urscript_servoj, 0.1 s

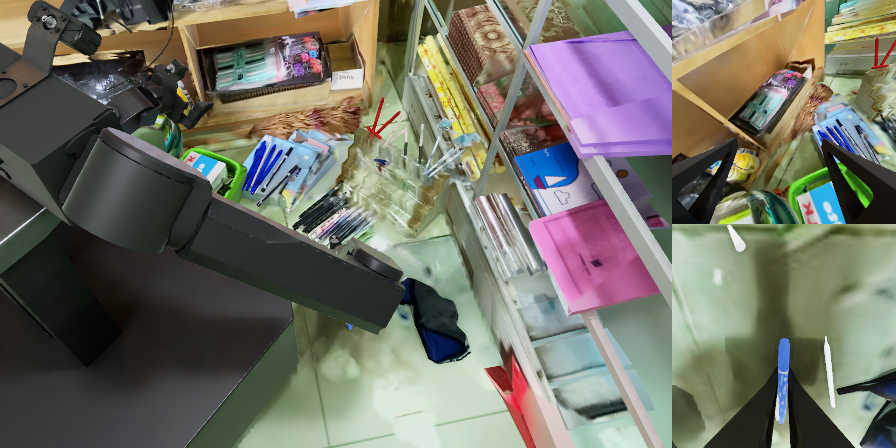R joints -34 39 90 -64 -52 5 38, 322 -280 19, 4 4 -100, 74 -67 0, 10. L joints -5 -12 -5 105 -6 -2 -33, 435 230 291, 92 1 -39, -12 -94 -30, 99. Camera -190 -631 1181, 47 34 -81, 59 -81 0
servoj([-0.5917, 0.6780, 1.5699, -1.1159, -0.9089, 0.0843, 0.6615]) # right
rq_move(228) # right
servoj([-0.0828, -0.2113, -0.0918, 1.8326, -0.1001, -0.0431, -0.5707]) # left
rq_move(3) # left

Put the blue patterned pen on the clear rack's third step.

servoj([-0.6316, 0.7060, 1.5655, -1.2192, -0.8639, 0.0427, 0.7036]) # right
rq_move(245) # right
